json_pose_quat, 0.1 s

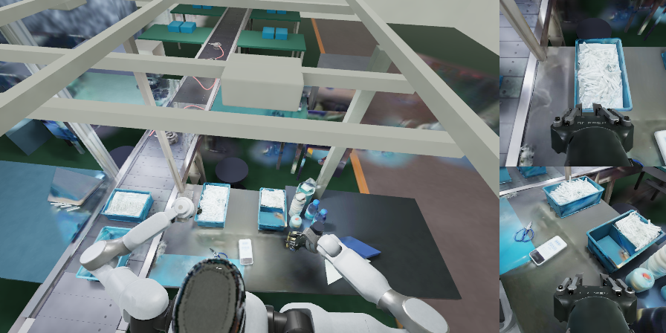R 420 -255 179, 41 45 -79, 81 -58 9, 36. L 510 258 204, 46 3 -89, 3 -100 -2, 23. Camera -64 -66 1298, 65 5 -76, 10 -99 3
{"right": {"position": [0.420, -0.255, 0.179], "rotation": [0.108, -0.835, -0.447, -0.302], "gripper": 0.036}, "left": {"position": [0.510, 0.258, 0.204], "rotation": [0.014, -0.972, -0.014, -0.236], "gripper": 0.023}}

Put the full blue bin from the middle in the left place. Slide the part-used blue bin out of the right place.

{"right": {"position": [0.465, -0.240, 0.170], "rotation": [0.097, -0.795, -0.553, -0.231], "gripper": 0.035}, "left": {"position": [0.545, 0.210, 0.189], "rotation": [0.014, -0.973, -0.015, -0.229], "gripper": 0.024}}
